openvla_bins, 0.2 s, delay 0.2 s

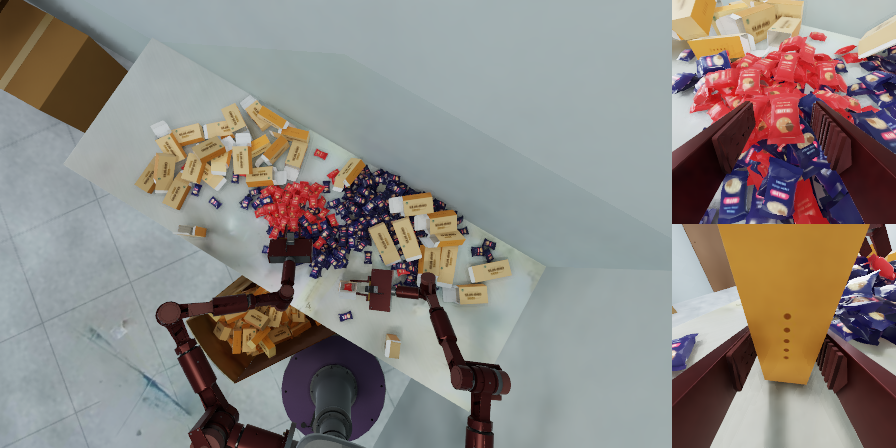R 71 257 1376, -95 -4 31, 8 -99 12, 40. L -172 17 1351, -1 -73 68, 100 -1 0, 46. Camera 1441, 0 -11 -99

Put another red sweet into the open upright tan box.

128 128 128 128 128 128 106 128 127 130 128 128 128 128
